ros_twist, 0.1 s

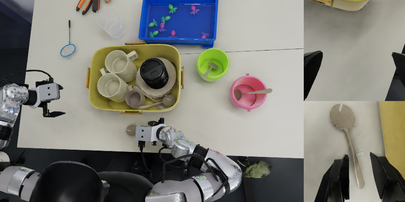R 181 -38 55, 20 60 -77, 98 -6 20, 31. L 267 246 194, 5 -34 -94, -98 -20 2, 83. Camera 149 -200 874, 16 18 -97, 1 -98 -18

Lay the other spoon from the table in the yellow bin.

right_twist: {linear: {x: 0.000, y: 0.000, z: 0.000}, angular: {x: 0.00, y: 0.00, z: 0.00}}
right_gripper: {position: 0.032}
left_twist: {linear: {x: 0.000, y: 0.000, z: 0.000}, angular: {x: 0.00, y: 0.00, z: 0.00}}
left_gripper: {position: 0.083}
